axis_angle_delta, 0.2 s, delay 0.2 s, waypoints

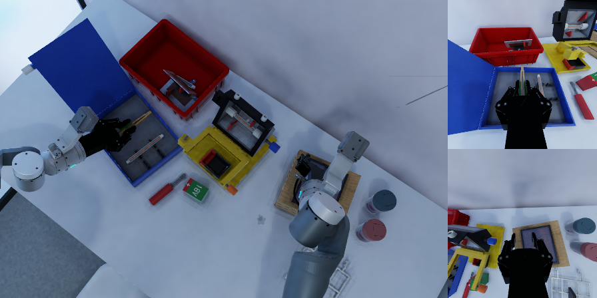R 696 -172 133, 58 18 -79, 8 -98 -16, 44. L 524 261 58, 87 -22 -44, -24 -97 2, 18. Camera 383 -143 1030, 23 17 -96, 60 -80 0

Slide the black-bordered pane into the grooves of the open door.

right position: 1.3 -0.7 -0.5; rotation: -0.82 0.00 0.57 4.4; gripper: 4.5
left position: 0.0 0.1 -1.3; rotation: 0.85 -0.39 -0.37 0.8; gripper: 0.0
